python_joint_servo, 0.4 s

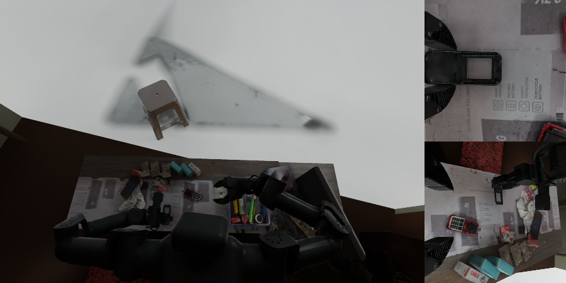R joints -34 -66 54 -139 -41 43 34, 270 -46 244, -4 71 -70, 100 -2 -7, 65. L joints -7 75 -62 -126 108 22 50, 145 246 39, 3 -9 -100, 0 -100 9, 50. Camera 72 -33 1373, 40 2 -92, 4 -100 0
right.servo_j([-0.588, -1.154, 0.943, -2.425, -0.709, 0.742, 0.586])
right.gripper.move(0.065)
left.servo_j([-0.129, 1.316, -1.090, -2.207, 1.885, 0.386, 0.872])
left.gripper.move(0.050)

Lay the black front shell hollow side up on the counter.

right.servo_j([-0.614, -1.159, 0.967, -2.458, -0.640, 0.770, 0.598])
right.gripper.move(0.066)
left.servo_j([-0.098, 1.213, -1.050, -2.149, 1.884, 0.423, 0.992])
left.gripper.move(0.038)
